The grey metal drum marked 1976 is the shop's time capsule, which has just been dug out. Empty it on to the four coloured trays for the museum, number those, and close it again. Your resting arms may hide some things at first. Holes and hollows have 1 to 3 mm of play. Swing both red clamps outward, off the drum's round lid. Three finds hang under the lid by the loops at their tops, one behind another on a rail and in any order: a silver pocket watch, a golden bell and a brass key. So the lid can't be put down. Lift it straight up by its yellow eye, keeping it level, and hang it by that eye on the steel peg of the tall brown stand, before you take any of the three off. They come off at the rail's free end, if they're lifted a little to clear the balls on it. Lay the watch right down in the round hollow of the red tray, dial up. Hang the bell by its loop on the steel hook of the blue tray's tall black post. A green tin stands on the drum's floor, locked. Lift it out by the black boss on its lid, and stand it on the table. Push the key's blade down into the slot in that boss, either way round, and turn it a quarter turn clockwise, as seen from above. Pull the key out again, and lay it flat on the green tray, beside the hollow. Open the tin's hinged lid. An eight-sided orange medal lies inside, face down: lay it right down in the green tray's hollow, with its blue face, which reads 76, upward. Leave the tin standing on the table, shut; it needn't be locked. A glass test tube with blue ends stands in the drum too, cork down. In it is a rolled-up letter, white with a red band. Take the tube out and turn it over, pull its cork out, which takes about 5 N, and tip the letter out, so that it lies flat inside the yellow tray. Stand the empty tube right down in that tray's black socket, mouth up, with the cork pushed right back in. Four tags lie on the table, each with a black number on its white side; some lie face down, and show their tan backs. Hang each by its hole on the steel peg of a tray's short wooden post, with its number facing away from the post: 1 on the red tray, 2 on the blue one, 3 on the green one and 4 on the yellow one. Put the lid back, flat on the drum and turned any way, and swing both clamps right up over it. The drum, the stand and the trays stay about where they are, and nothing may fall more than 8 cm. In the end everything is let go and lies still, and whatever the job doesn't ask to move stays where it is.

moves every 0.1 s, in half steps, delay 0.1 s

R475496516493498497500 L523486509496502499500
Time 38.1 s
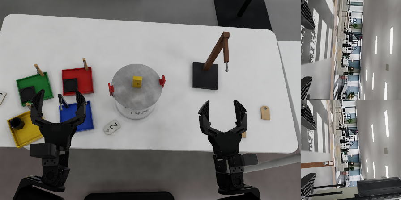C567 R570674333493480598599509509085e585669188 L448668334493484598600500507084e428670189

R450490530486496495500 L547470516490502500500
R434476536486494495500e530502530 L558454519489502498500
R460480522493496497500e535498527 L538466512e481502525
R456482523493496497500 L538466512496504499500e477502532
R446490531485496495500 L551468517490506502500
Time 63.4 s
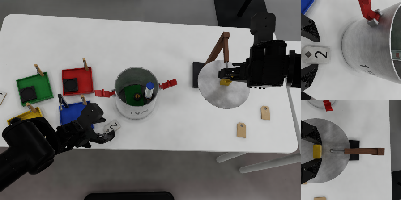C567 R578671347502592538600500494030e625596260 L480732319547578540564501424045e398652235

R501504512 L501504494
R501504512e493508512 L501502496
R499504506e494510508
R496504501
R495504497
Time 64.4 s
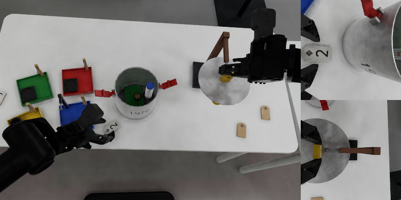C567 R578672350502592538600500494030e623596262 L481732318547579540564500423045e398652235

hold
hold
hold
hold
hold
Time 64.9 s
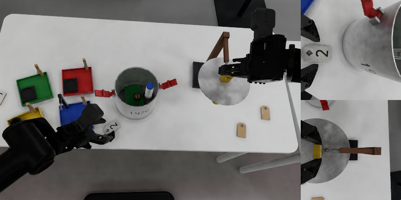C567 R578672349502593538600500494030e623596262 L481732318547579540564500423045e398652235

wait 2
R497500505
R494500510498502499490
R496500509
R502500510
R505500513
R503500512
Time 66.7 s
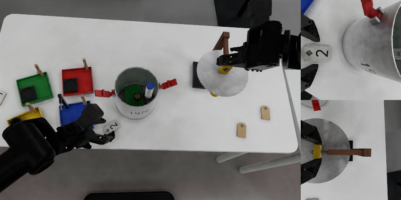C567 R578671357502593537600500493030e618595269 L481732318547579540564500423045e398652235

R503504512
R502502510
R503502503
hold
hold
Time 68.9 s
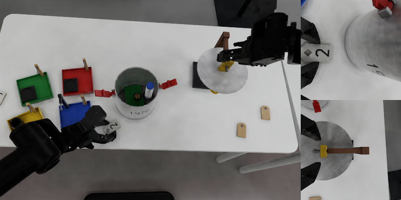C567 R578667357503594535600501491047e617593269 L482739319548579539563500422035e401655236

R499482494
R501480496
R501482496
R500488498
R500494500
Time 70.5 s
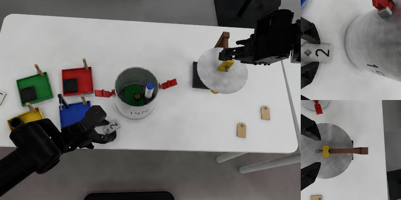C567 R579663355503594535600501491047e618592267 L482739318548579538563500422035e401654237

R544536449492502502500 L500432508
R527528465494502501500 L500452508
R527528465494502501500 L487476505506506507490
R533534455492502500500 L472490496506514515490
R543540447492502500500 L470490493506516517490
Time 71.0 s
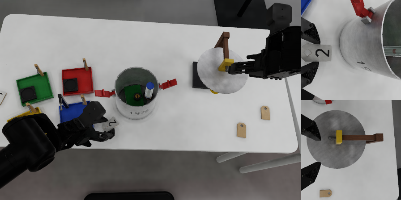C567 R587669346502595530599501489047e624595260 L480729319546580538560503420035e398651238

R526528463 L483492496505510511490
R526528463494500501500 L482494494505512511490
R531534456492502502500 L476494493506516515490
R541542447490504500500 L470492495506516517490
R524530464494500501500 L484494493505510511490
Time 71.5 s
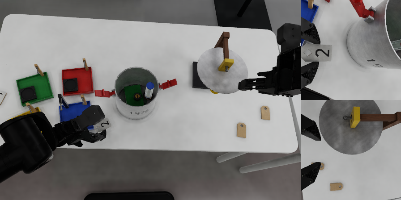C567 R597677335503597525599501487047e630598253 L473728317539584537549515414035e394645240

R520538471494500501500 L482494494505510511490
R523552466492502502500 L474492494506514515490
R529562456488504501500 L468492493506516519490
R518542471492502500500 L482494494503510512490
R513546478492502502500 L484494491502512510490
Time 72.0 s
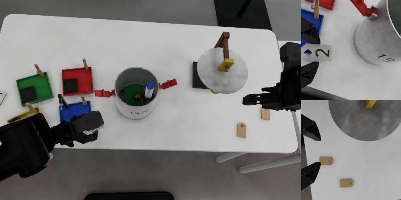C567 R603687327502598519599501485047e632601248 L467726316532587537536525410035e391641241

R515560478490502502500 L474492494506516515490
R522574470488504501500 L472492492506516517490
R511550479492502500500e499522502 L486496493505510511490
R513550485492502500500e496524507 L482496494505510511490
R513562487490504502500 L473494492506514515490
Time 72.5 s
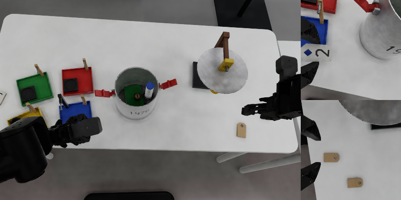C567 R607700323502599512599500483047e632605249 L461725315526589537523532408035e389636242

R518574481488504503500 L469492491504516518490
R513550487492502502500 L484496491503512512490
R513550487492502500500 L482496494505510511490
R514564489490504500500 L473494492506514515490
R518576481488504501500 L469494491504516518490
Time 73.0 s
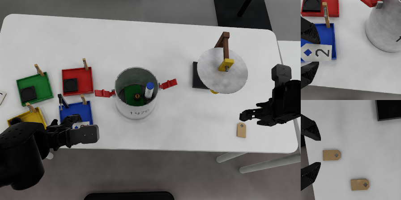C567 R610714321500600506598501480047e629609254 L455723314518590539507539408035e387632242

R513550487492502500500 L482496492502510510490
R508550490 L482496492503512512490
R503566495496502501500 L472492492506518519490
R504570489 L473494488506516517490
R504540491 L466494485505518519490
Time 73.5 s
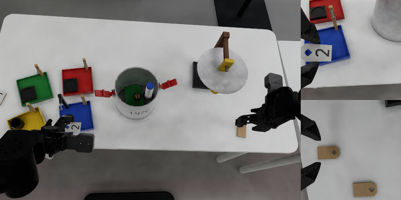C567 R612729319499600501598501478047e624614260 L448721313510590542489543410035e385627241

R503514495 L458490487508524525490
R500504500 L463486482508526527490
R498504499 L472484476506526527490
R497504497 L488470474506526527490
R497504497 L497462470506524527490
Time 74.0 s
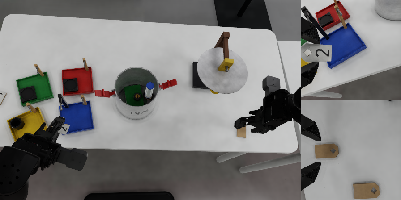C567 R613732319500600500598500478047e623616261 L439716311498587549459544420035e382622239

L509470477508524527490
L513482485508524527490e505510505
L523502501506526525490e516522523
L527522512504524526490
L531526526509524529490
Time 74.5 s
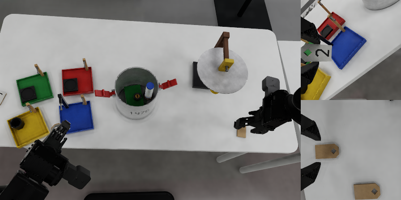C567 R613732318500600500598500478047e623616261 L442711309489581558432536436035e384624242

L531528528509526529490
L529530526507526529490
L528526531509524529490
L530526532509524529490
L530526530509524529490
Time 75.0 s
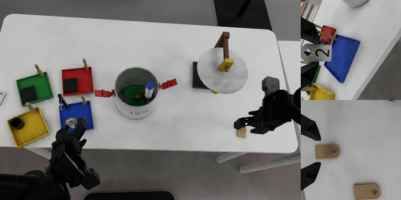C567 R613732318500600500598500478047e623616261 L451717317484572568412521457035e394630255

L528524531509524529490e535522527
L522524526508522525490e531520519
L517518519506514517490
L506512517502508510490
L500508518501504506490
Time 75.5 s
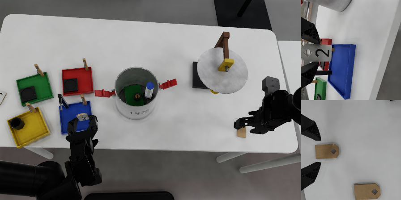C567 R613732318500600500598500478047e623616261 L457721324483563576403504474035e402634262

L499504521501504504490
L504502518
L502500516501502504490
L504502516
L502502516500502502490
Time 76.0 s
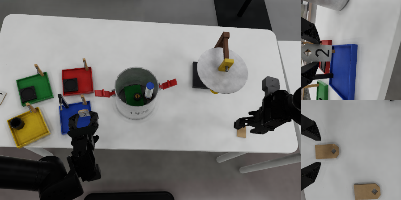C567 R613732318500600500598500478047e623616261 L457722328482562576403501477035e404634263

L501500514502504501490
L500498510
hold
hold
hold
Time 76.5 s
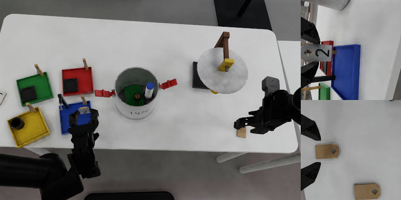C567 R613732318500600500598500478047e623616261 L457722330483561577402501478035e404634264

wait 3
L499500504
L498500511502504501490
L499498513
L496498511
L497500513502502500490
L497498513
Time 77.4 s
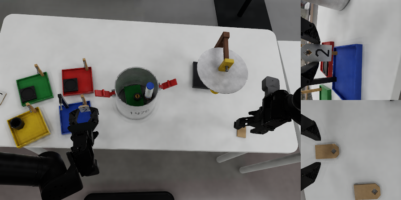C567 R613732318500600500598500478047e623616261 L457723333485560578402500481035e404633264

L494498512
L497498515
L497498513
L499498513
L499498515
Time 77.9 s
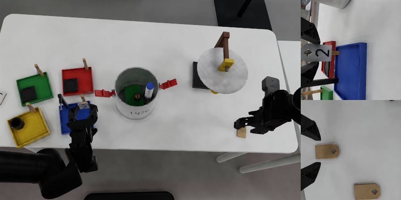C567 R613732318500600500598500478047e623616261 L456723335485560579402500481035e404633264

L499498513
L500496508
L503498503
L502498501
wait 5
R502518500500492500500 L501504506502502501490
R503538497500484500500 L501506512
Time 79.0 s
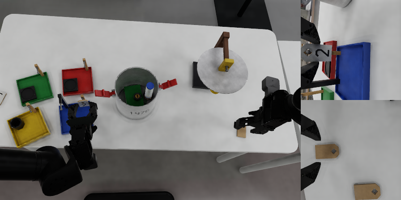C567 R613733319500600500598501479047e623616261 L456722338485559579402500481035e404632265

R503538493498490499500 L497506507
R505530495 L497504503
R504514499500502500460 L500502500500502500514
R506504499500502500460 L500502498500502500511
R504500501500500500461 L497500497500500500509
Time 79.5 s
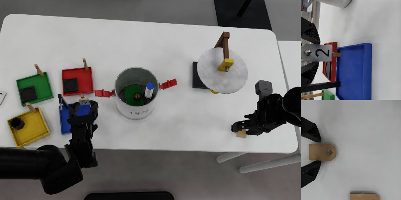C567 R613739318500600500599500485037e620619264 L456723339486558580402500483038e405633265

R502500500500500500466 L497500497
R502500500500500498466 L500492484
R502500500500500500466 L502484473
L503482470
L500490484
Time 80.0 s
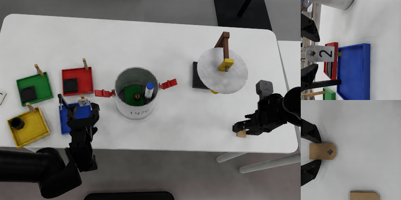C567 R613739318500600500599500485035e620619263 L457721336486558580402500483045e404632264

L501492487
L499490486
L501490485
L499492486
L501492487
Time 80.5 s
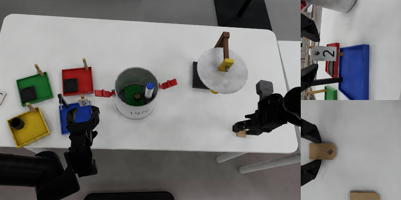C567 R613739318499600500599500485035e620619263 L458718332486558580402500483045e402631264

L499492488
L500492490
L499496494
hold
hold
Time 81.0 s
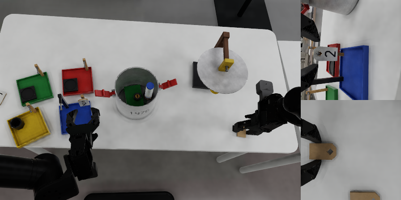C567 R613739318499600500599500485035e620618263 L458717330486558580402500483045e401630263

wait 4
R500470500 L517484492506510499500
R500440500 L535470484509522496500
R502434508 L537474481507522496500
R479450507508488506490 L541468480509526496500
R459464501511474512490 L550460478513532493500
R465476500507480511490 L531476483507520496500
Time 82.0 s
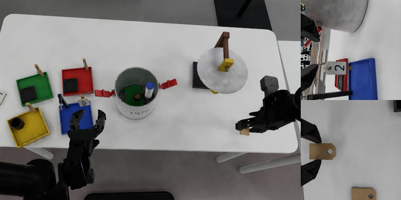C567 R611729317497600502600503491035e625614259 L467708326505551586400505503045e398628261

R464476502507480511490 L533476482508520498505
R459472501509474514490 L548462478513528495505
R467476499507482511490 L531476483507520496500
R469476501509482510490 L531476483507520496500e484494483
R459472499511474514490 L548462478511528495500e481492482
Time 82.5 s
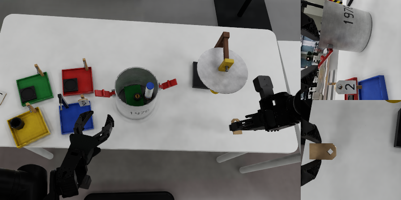C567 R601724317485599506598514511035e628611255 L477700322524542587403507524049e394625259

R467476501509482510490 L534474486507520496500
R466476504509482510490 L534472486509520496500
R459470501509474514490 L544462479513528495500
R467476501507482511490 L531474484507520496500
R468476503508482508490 L532474486507520496500
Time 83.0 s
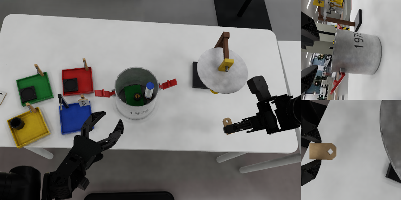C567 R591718316472596509592524532035e630609251 L487692317545532583411508545049e391623256

R461472501511474514490 L548462478513528495500
R468476503509482510490e507504486 L531472484509520496500
R470478503508482508490 L531474484507520496500
R458474497509474514490 L544462479511528495500
R469480497507482511490 L532470486509520496500
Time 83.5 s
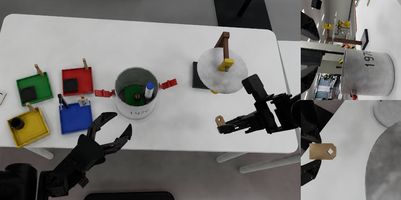C567 R582713316461592509581529551035e632609249 L498683312563523574423507564049e390620256

R471480499509482510490 L530472489509520496500e497498495
R459472501511474514490 L544464479513528495500e498498499
R469478501506482509490 L530472489510518498500
R469478501506482509490 L532472488510520498500
R459474501511474514490 L549460480513530495500
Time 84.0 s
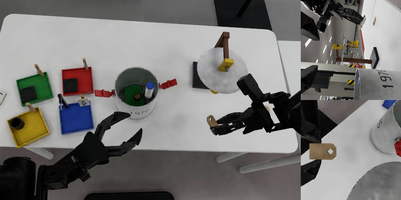C567 R573707315450587506566533567035e632609247 L507675307578514561438503578049e390618256

R469480501509482510490 L535470490511520495500
R471480499507482511490 L511488502504506499500
R456472498509474514490
R448468498512470516490
R446468498512468518490
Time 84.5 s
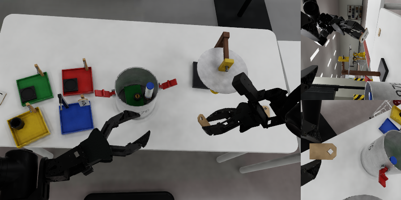C567 R562701314439579501545534583035e632609248 L512671306584509553447500585049e391617258

R448468498512468518490
R452472497512470516490
R452472499512470516490
R451472499512470516490
R451472499512470516490e485520522
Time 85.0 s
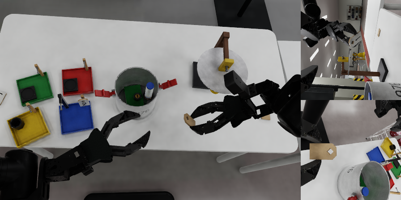C567 R548693313429569489513529595035e630610252 L512671305585510553447500585049e391617258

R451472499512468518490e481522525
R449470502510470518490
R451472501510470516490
R449470502512470518490
R451470501512470518490
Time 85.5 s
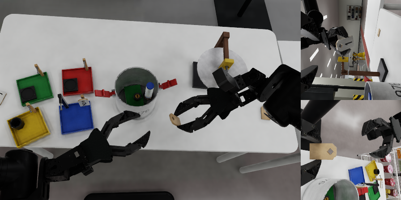C567 R535685311424559473480519596035e625614259 L512671305585510553447500585049e391617258

R474484502506484509490
R477486505506486507490
R472482502509482510490
R466480502509482510490
R484492504503492505490
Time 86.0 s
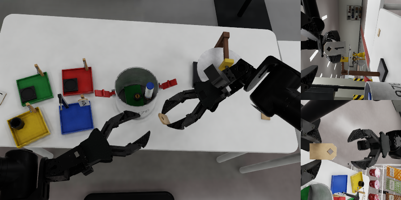C567 R526680310425554462460509591035e619617266 L512671305585510553447500585049e391617258

R487492505503492505490
R486490503503490505490
R482490502505492505490
R488492503505494505490e491512504
R488492503503494505490
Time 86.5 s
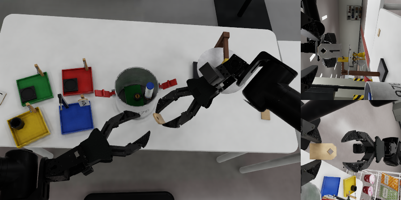C567 R522677310426551457451504587035e615618269 L512671305585510553447500585049e391617258

R486490503503494505490
R486492503503494503490
R493494504502496501490
R497496505
R501498504
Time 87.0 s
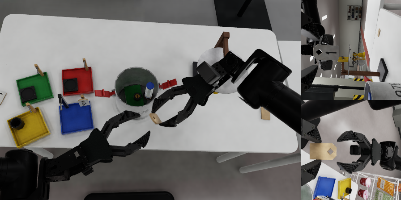C567 R519676310427550454447501585035e612620271 L512671305585510553447500585049e392617259

hold
R501498504
R501498504
hold
L512502506
L519502510500498498500
L519504512
L510504508
L508502506
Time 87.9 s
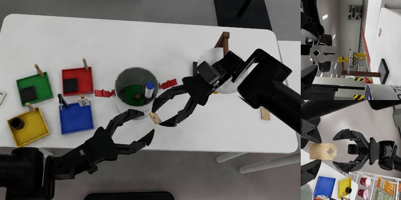C567 R519676310427550454447500585035e612620271 L515671307584509553447501585049e394618261

L510502508500496500500
L514504507
L514504505
L512504507
L508504506
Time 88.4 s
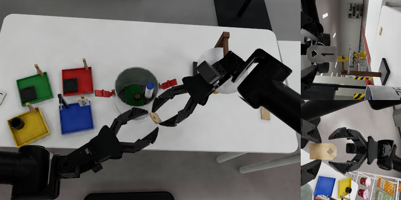C567 R519676310427550454447500585035e612620271 L518671309584509554446501584049e396619263

L503504503500498500460
L499504502498498500460
L500502500498500500460
L501502498500500500465
L501502498500500500465
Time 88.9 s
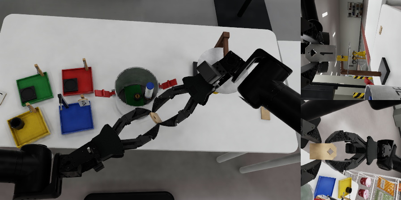C567 R519676310427550454447500585035e612620271 L519671310583509555445501583035e397620264

L500502498500500500465
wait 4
R498500500500500500518
R498500500500500500518
R500500500500500500516
R502498500498498500508
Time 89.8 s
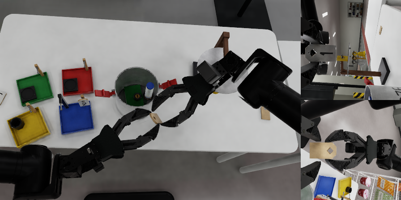C567 R519676310427550454447500585046e612620271 L519672309583509555445501583035e397620264

R519486512
R536476522
R537476526 L486474511498498500490
R532480521 L472450519496494501490
R529482518 L466432522496494499490
